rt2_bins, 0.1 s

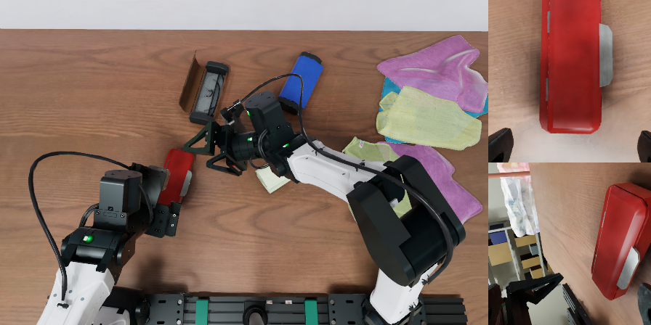R 321 119 121, 0 91 -41, -6 -41 -91, 91. L 218 212 93, 47 -12 -87, -25 -97 0, 84. Camera 60 33 796, 34 -1 -94, 0 -100 1

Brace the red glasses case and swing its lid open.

0 122 131 121 127 128 130 0 123 130 122 128 128 129 16
